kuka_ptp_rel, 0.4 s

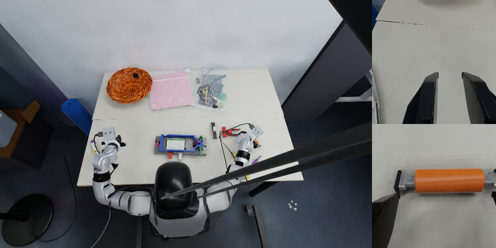R joints -47 -41 -20 42 64 46 -48, 342 -408 36, 34 -52 -78, -85 -53 -1, 81. L joints -30 64 23 -11 -90 74 41, 335 306 172, 81 11 -58, 14 -99 0, 20. Camera -104 -33 1046, 49 -1 -87, -5 -100 -2

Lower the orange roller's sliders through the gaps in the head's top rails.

R: PTP_REL {A1 -2.62, A2 -0.57, A3 2.15, A4 7.32, A5 -2.95, A6 -3.10, A7 5.26}
R: GRIP(81.1)
L: GRIP(19.9)
